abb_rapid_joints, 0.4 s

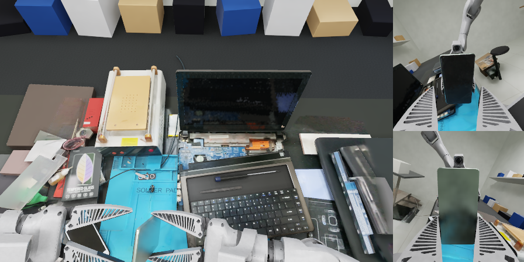R joints -17 -63 -114 -86 45 54 27, 459 -15 152, 15 98 -13, 91 -9 40, 82. L joints 4 71 113 -94 -47 -42 -45, 451 47 190, 2 -95 -32, -90 12 -41, 98. Camera 393 -108 752, 48 1 -88, 1 -100 0
T_ROB_R: MoveAbsJ [-16.8,-63.1,-114.2,-85.6,45.1,54.1,26.9], vmax, fine, tool0;
T_ROB_R: g_MoveTo 82.3;
T_ROB_L: MoveAbsJ [3.7,71.0,112.8,-93.6,-47.1,-41.8,-45.3], vmax, fine, tool0;
T_ROB_L: g_MoveTo 98.0;

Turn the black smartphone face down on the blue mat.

T_ROB_R: MoveAbsJ [0.5,-73.0,-117.2,-109.9,39.3,18.6,28.5], vmax, fine, tool0;
T_ROB_R: g_MoveTo 67.8;
T_ROB_L: MoveAbsJ [-5.8,73.8,111.5,-93.3,-39.7,-33.6,-58.0], vmax, fine, tool0;
T_ROB_L: g_MoveTo 99.5;
